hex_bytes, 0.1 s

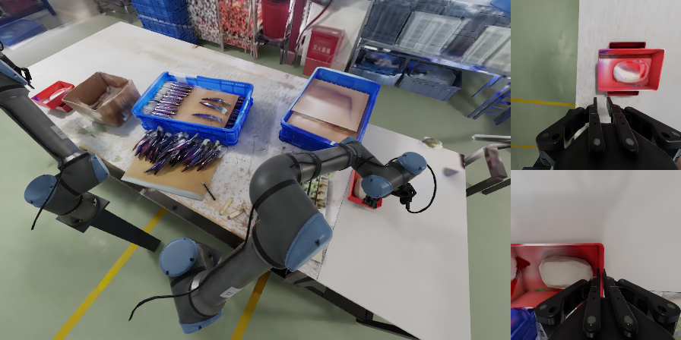R 489 819 346, -1 100 -1, -40 -1 -92, 5. L -1258 687 966, 0 100 -1, 37 1 93, 22. Camera 882, 0 85 53, 100 0 0

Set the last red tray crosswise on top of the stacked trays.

80688F5C8800800800FFF800800800800800800BEE
